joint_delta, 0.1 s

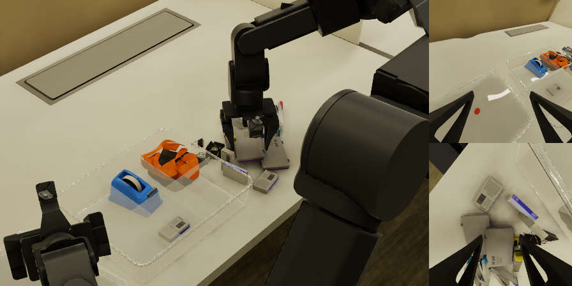R joints -73 20 99 -73 -11 71 12, 424 -93 40, -14 10 -99, 66 76 -2, 65. L joints -4 -40 15 97 47 -32 -41, 422 380 147, 80 -37 -47, -42 -91 0, 99. Camera -284 756 949, 53 -56 -63, -73 -69 -1

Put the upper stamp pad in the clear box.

R501494531507497477486501
